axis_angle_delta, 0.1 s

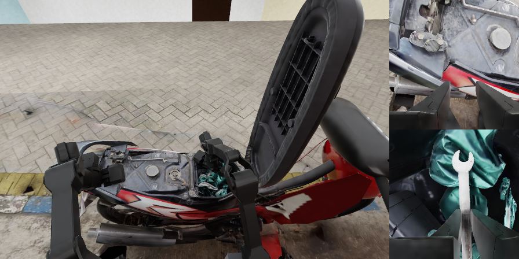R 448 -129 175, 15 -11 -98, -60 -80 0, 7. L 282 290 406, 46 -8 -88, 15 -97 16, 24. Camera -79 -6 1041, 68 -4 -73, -5 -100 1

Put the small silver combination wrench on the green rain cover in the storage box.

right position: 0.0 0.0 -0.6; rotation: 0.61 0.79 -0.02 2.5; gripper: 0.0
left position: 0.0 0.0 0.0; rotation: -1.00 -0.03 0.08 0.1; gripper: 2.4
